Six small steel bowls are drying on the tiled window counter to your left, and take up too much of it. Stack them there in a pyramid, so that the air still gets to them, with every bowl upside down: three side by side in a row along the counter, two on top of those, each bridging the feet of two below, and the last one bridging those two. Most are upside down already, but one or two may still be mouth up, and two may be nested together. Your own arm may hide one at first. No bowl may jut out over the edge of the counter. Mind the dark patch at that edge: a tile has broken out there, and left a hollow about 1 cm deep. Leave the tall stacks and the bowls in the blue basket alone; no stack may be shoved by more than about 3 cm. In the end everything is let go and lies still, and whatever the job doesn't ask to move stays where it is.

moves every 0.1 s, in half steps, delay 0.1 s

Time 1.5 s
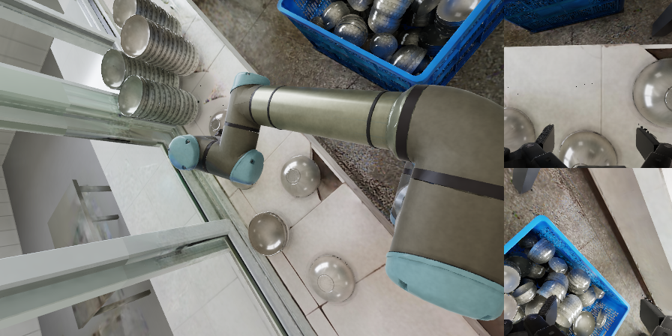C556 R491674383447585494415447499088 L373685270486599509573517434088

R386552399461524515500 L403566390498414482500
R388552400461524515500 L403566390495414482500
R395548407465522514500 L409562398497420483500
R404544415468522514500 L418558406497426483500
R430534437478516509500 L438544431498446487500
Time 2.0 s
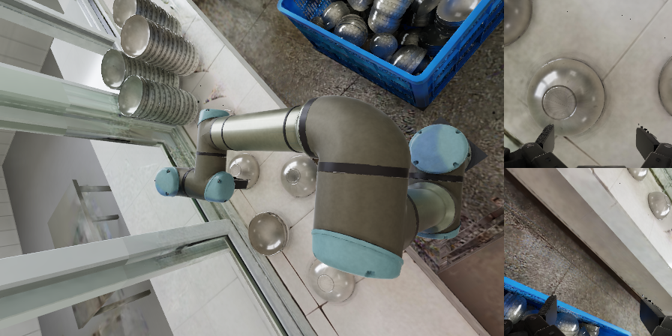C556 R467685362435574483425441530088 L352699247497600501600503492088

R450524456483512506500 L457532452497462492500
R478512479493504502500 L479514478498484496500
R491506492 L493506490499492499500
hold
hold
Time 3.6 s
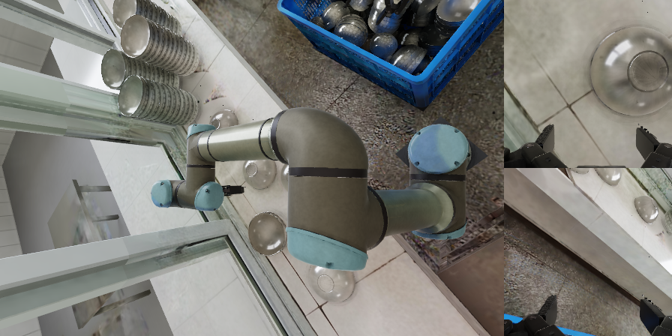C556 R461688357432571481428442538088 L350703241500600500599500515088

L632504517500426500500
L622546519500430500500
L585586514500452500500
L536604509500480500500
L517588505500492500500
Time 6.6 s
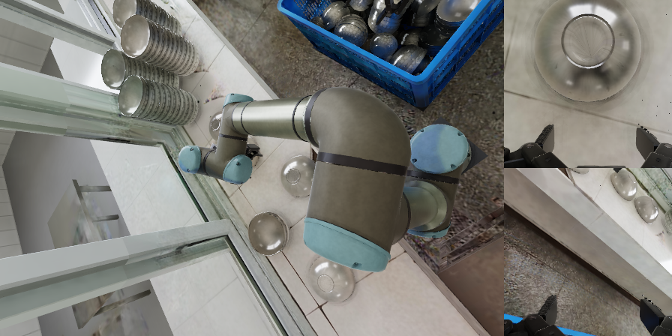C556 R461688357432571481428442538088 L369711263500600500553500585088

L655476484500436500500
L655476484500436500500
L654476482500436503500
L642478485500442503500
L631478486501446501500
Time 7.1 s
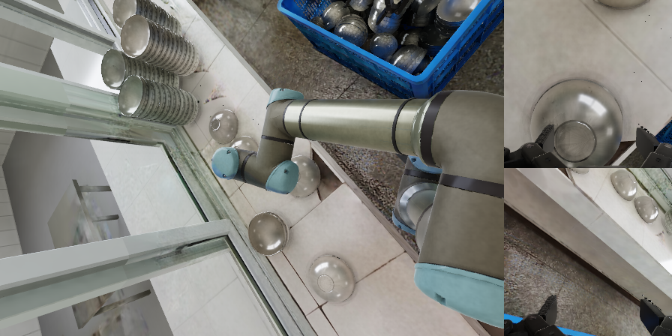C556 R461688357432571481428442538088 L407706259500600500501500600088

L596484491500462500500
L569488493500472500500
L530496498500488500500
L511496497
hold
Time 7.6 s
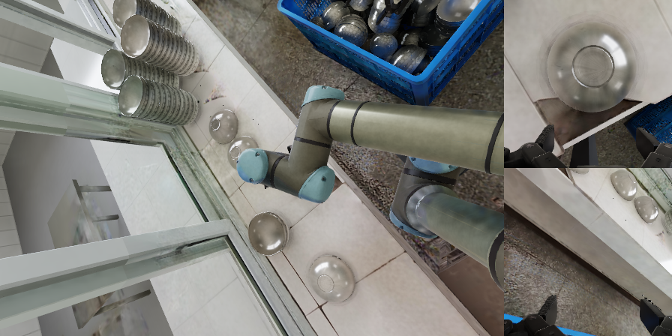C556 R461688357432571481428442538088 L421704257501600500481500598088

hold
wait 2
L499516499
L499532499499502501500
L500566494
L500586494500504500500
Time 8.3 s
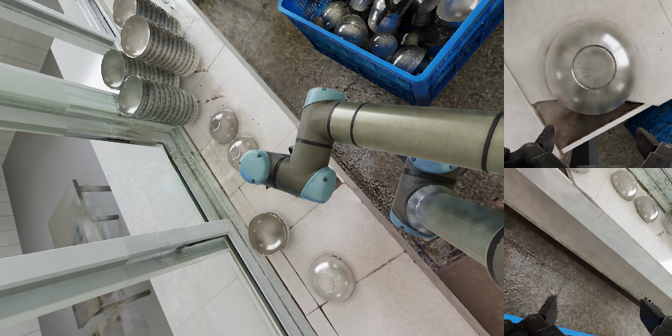C556 R461688357432571481428442538088 L421708257500600500482500598088

L500586494
L497570497
L487540496
L477522495
L457504493
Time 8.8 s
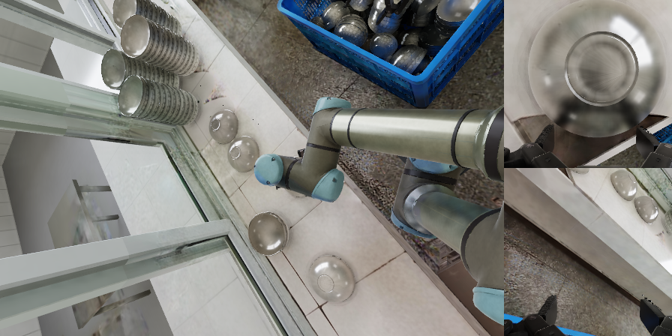C556 R461688357432571481428442538088 L419722256500600500483500599088

L443502491
L415500486
L399500482
L383500481
L386502481
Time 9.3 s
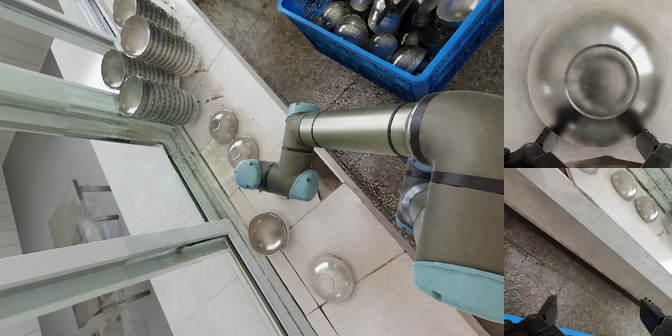C556 R461688357432571481428442538088 L403722253500600500483500599088

L400502483
L416500484
L446500490
L466500493
L489502498
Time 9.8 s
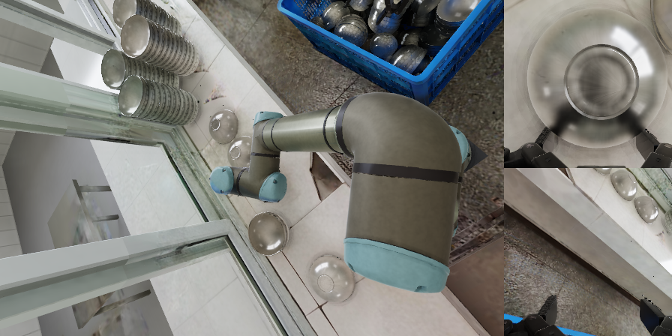C556 R461688357432571481428442538088 L383722250500600500483500599088

L494502497
hold
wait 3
R495504485496500499500 L507486501
R492508468493498499500 L514474502
R482520428484496496500 L522434485500508500500
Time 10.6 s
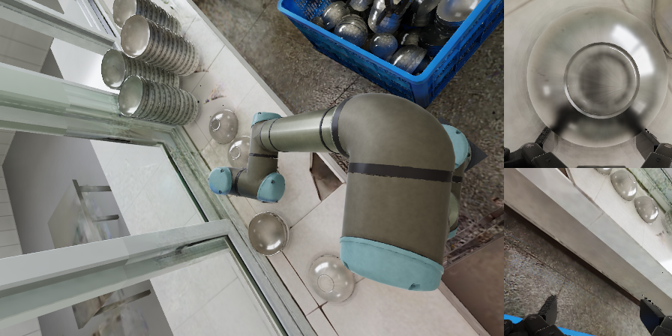C556 R460688355433571479428443539088 L384721250500600500483500599088

R476526400477494495500 L526406467500516500500
R469536369470492491500 L540396425499534501500
R466538358467490491500 L556408399499546501500
R464540351466488490500 L569432373500556500500
R464540351466490490500 L572444370500558500500
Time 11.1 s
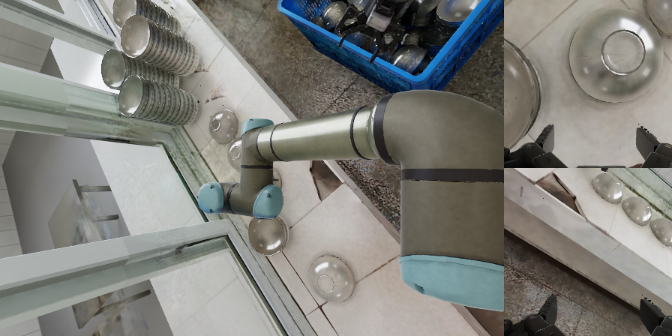C556 R454695327438568460422456545088 L394701233500600500509500600088

R465540350467490491500 L575470365500562500500
R465542350467490491500 L576482363500564500500
R465540350467490491500 L577494359500564500500
R467540351466490490500 L578496362500562500500
R467540351466490490500 L578500362500562500500
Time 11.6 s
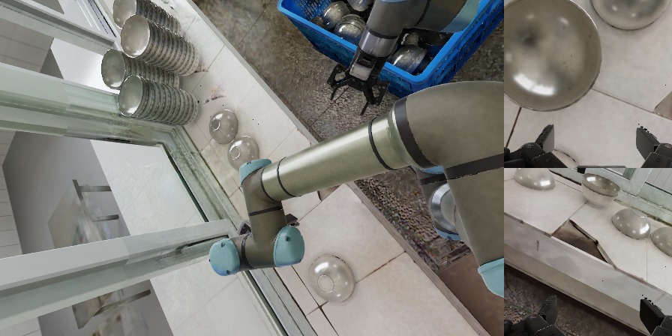C556 R446703298446560441417472548088 L409697205500600500551500586088

R467542351466490490500 L576502363500562500500
R465542350466490490500 L576510360500562500500
R468542350466490490500 L576516363501562501500
R470538362467490491500 L571526372501558499500
R473536374471490492500 L565528383500554500500
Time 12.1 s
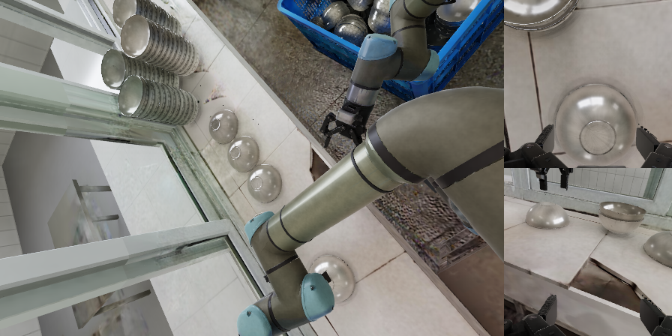C556 R438712261456543422412493546088 L428700171500600500588500548088

R480528407479494494500 L547526415500538500500
R486520433486496495500 L533518441500526500500
R495510470494498497500 L513508474500512500500
R500506486 L505502489
R501504499
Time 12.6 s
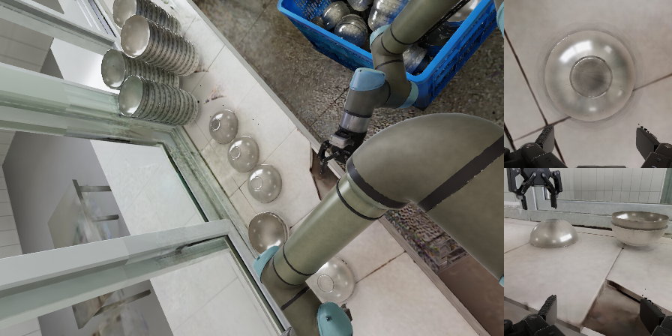C556 R435716248459536416410500543088 L435704158500600500596500529088

hold
hold
L493500496500512500500
L484500491500524500500
L473528483500540500500
L467554480501546499500
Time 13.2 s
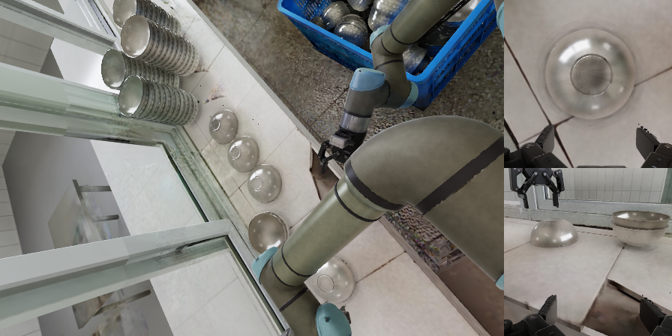C556 R435716248460536416410500543088 L433704157500600499598500518088

L475584485501534499500
L489592495501516499500
L499578507
L499556516
L498526528500498500500
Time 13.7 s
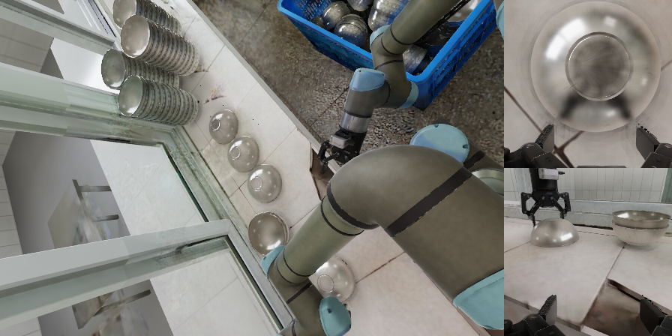C556 R435716248460536416410500543088 L430721156500600500600500503088

L498512540
L497500571500494500500
L496498595500494500500
L488500618500498500500
L483500621499504501500
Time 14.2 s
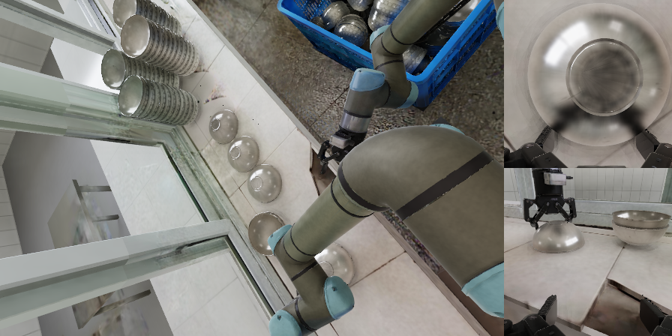C556 R435716248460536416410500543088 L429722172501600500600499506088

L473500625499518501500
L470498625500528500500
R494508483 L469498627500544500500
R486514468 L472500630500552500500
R482518458 L477500624501556501500
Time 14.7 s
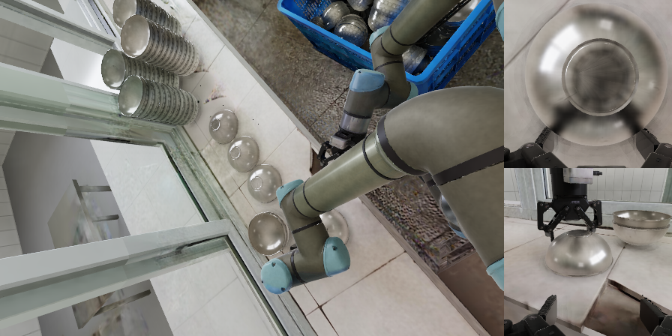C556 R434717245460536416410500543088 L423722201500600500598500482088

R480518462 L480500615500556500500
R488512478 L490500581500538500500
R494506489 L496500551500520500500
L502500521
L505500515
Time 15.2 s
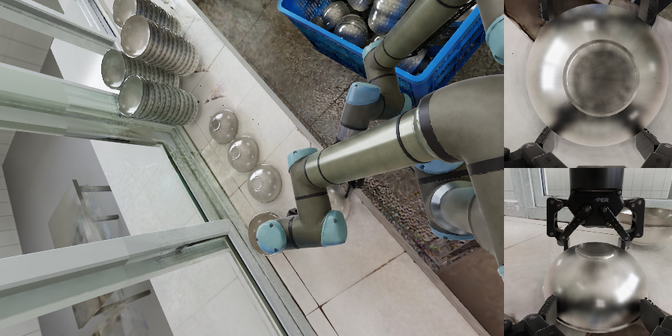C556 R432720240460536416410500543088 L420722217500600500590500457088

L505500510
L504502507
L504504507
L504504507
L504504507
L504504507
L504504507
L504504507
L504504507
R500498500 L504504507
R500486500 L503492508
R500474500 L503480508
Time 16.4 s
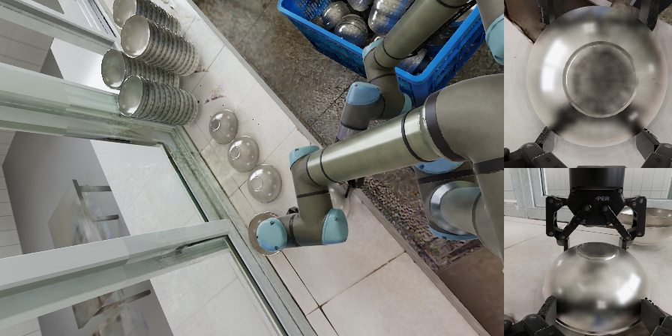C556 R431720241460536416410500543088 L420722218499600499590500457088

R480458509500506500500 L478464518501508499500
R460448517499512501500 L453458527501514499500
R434436526499520501500 L422444539501520499500
R425428531499522501500 L412438544501522499500
R419422534500524500500 L405432548501524499500
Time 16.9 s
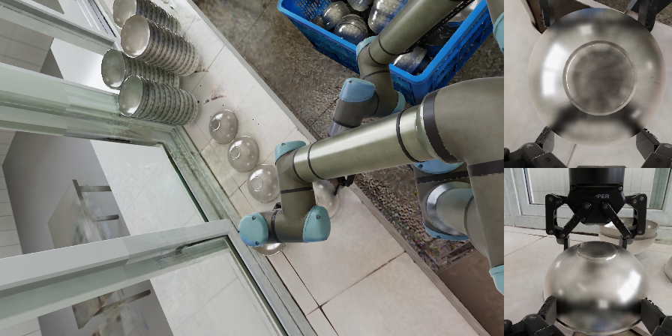C556 R424711244453536419414500550088 L411712222499600499587500450088

R418422532500522500500 L407434550501524499500
R418420532500524500500 L407432550501524499500
R416422531500524503500 L407434550501524499500
R418420532500524503500 L408434551501524499500
R416422531500522503500 L408434551500522497500
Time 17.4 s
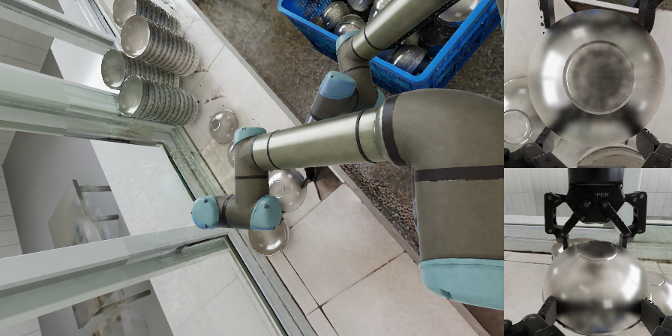C556 R403693252438536431425500567088 L387695233499600499575501433088

R426430529500520500500 L418442547501520496500
R433436525500520500500 L428450542501520496500
R452456519500514500500 L452466531503514497500
R465466514499510501500 L464474524501510499500
R483484506 L488492513
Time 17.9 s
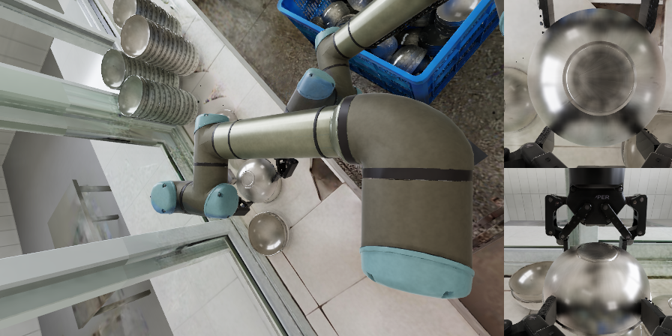C556 R390681257430536439434500575088 L371683241499600500566500425088

R493492504 L496498510
L504504504
L504504504
L504504504
L504504504
L504504504
L504504504
L503504506
L503502506
L504502504
L504502504
L504504504
L504504504
R490504505 L495510509
R480510509 L483516512
R457524517 L461532521
R443534523 L448540526
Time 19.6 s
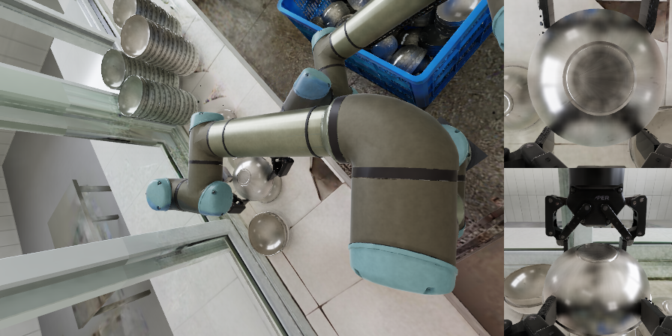C556 R386683258429536439435500576088 L367685243500600500565500424088

R426546529 L430552533
R420552532 L426556535
R416556534 L421562538
R416556534 L421562538
R436560528 L439566530
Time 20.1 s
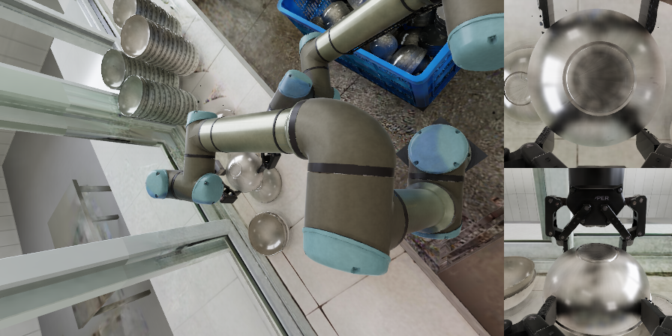C556 R369694265429536439435500576088 L350697249499600500565500424088

R454564520 L460568523
R482554508 L486558512
R490540505 L496544507
R499518501 L502524504
R499508501 L502514504
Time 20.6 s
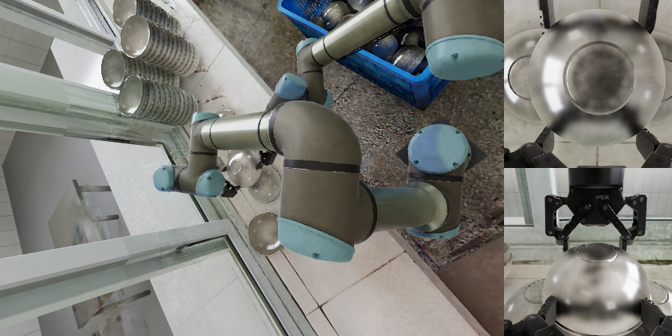C556 R363704267429536439435500576088 L344706252499600500565500424088

R503500503 L499506501
R504500504 L497506497
R509500508 L491504495
R512498511 L488502489
R509494511 L490500493
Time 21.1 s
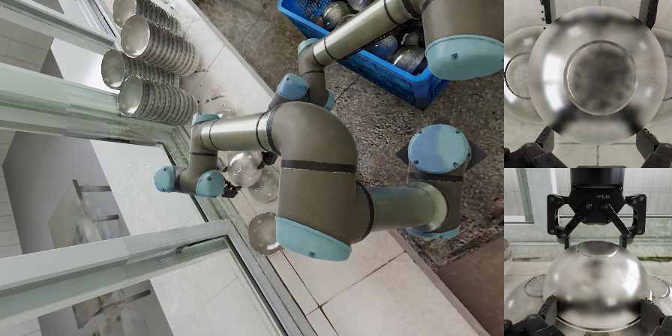C556 R365706268429536439435500576088 L343708251500600500565500424088

R503494508 L497502497
R500494503
R500494503
R499494501
R499496501
R499496501
hold
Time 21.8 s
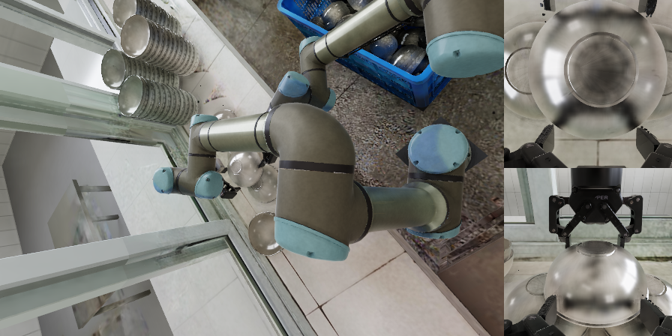C556 R365705269429536439435500576088 L343708250500600500565500424088

hold
R513492512 L500486500500500500460
R525486523 L500468500500500500460
R555482552 L516436480494500495460
R575482573500502500500 L533416462488500492468
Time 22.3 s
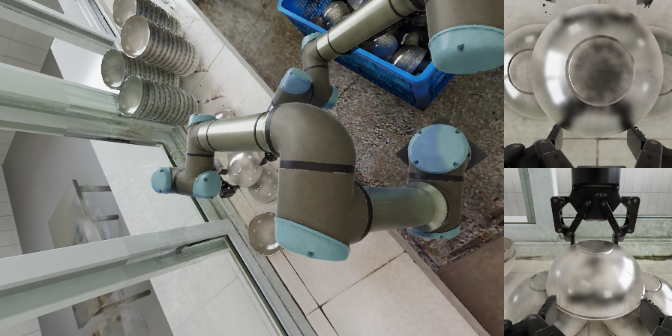C556 R369704272429536439435500576088 L343704250501600500565499424057

R599490599500506500500 L566416427480500484483
R605494607500506500500 L586430405472500480494
R611500615500506500500 L593444398471500475500
R611500615500506500500 L585448407472502480500
R604500606500506500500 L560462433481500485500
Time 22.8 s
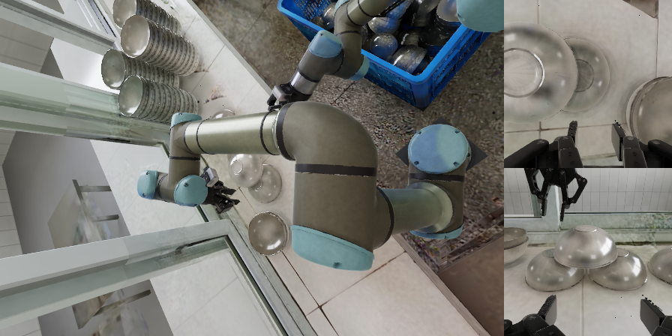C556 R393703296427536442438501579088 L361689232517597481563474426040

R595500597501506501500 L542472452487500491500
R569498570 L519488480494500495500
R550500552 L510492490
R521498522 L501494499
R510500510 L501496499
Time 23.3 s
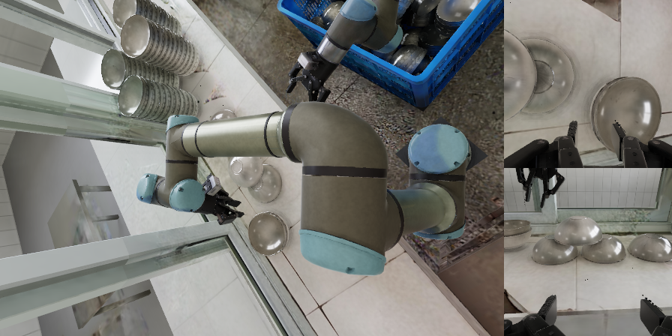C556 R407704312425536445441500580088 L366686226521594475561467428040

R501498499 L501496499
L499496499
L499496499
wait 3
L503514491
L504528484
L509558473
L512576467
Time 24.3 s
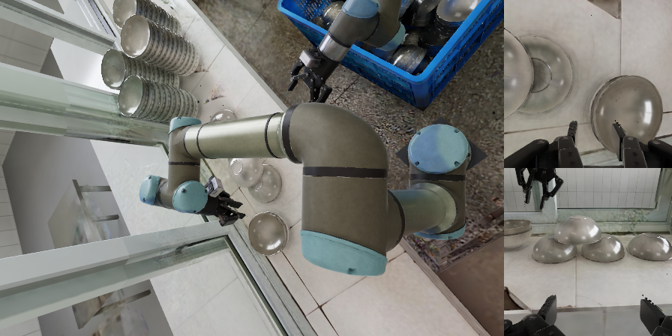C556 R408703312425536445441500580088 L366690224521595475561467428040

L515580470
L513566477
L511548485
L511542488
L505524494
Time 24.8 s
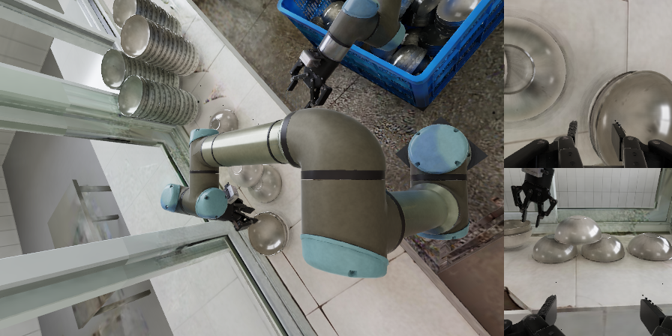C556 R408703312425536445441500580088 L369704219521595475561467428040

L503512497
hold
hold
L501502499500500500460
L501502499500500500460
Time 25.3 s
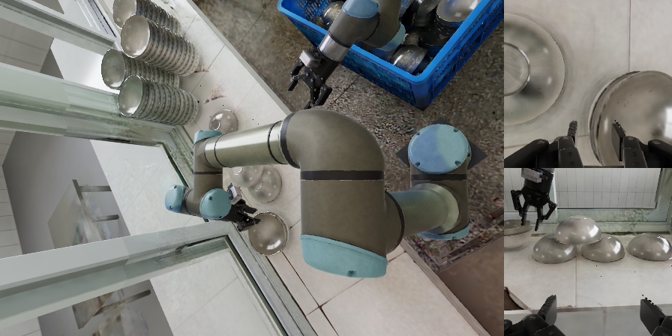C556 R408703312425536445441500580088 L369705218521594475561467428039

L500502500500500500461
L500500500500500500476
L500500500500500500490
hold
hold
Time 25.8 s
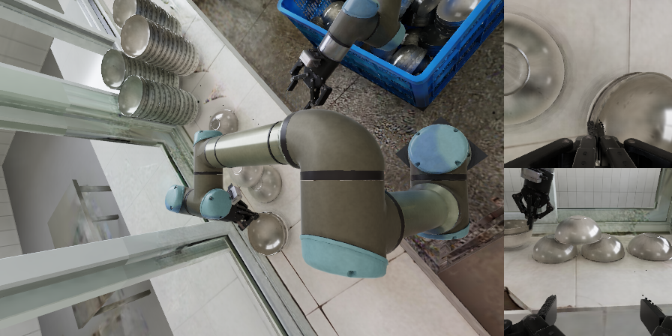C556 R408703312425536445441500580088 L369705218521594475561467428003

L500482500
L500466500
L499438501
L500424503
L501424545
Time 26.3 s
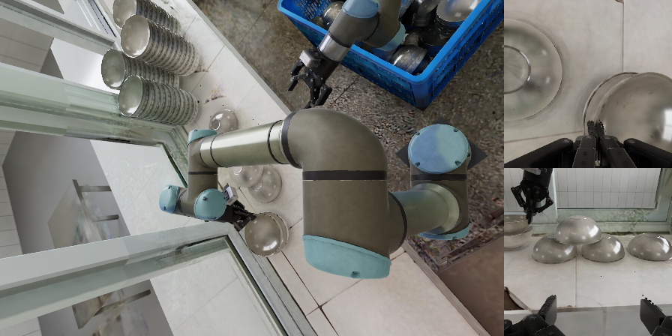C556 R408703312425536445441500580088 L369697218522594475561467428003

L504434589
L506454637
L508464650
L511482661
L511488661
